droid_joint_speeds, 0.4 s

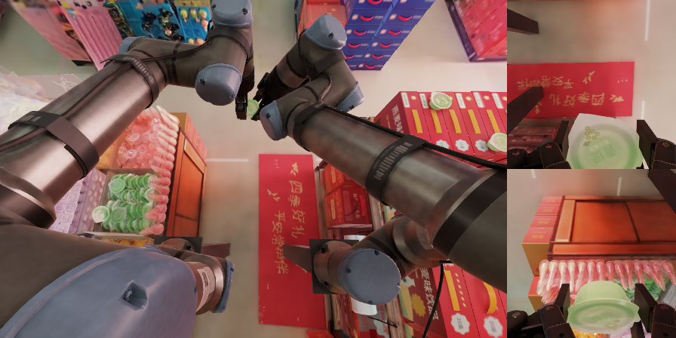R joints -58 -97 -117 -39 115 124, 470 7 429, 0 49 -87, -100 -1 0, 59. L joints -100 -95 -108 -67 90 -101, 470 43 435, 0 0 -100, 100 0 0, 61. Camera 74 -6 1017, 32 2 -95, 2 -100 -2

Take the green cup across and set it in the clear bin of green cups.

[-0.01, 0.00, -0.01, 0.02, 0.02, 0.00, 0.00, 0.00, 0.00, 0.00, 0.00, 0.00, 0.00, 0.47]
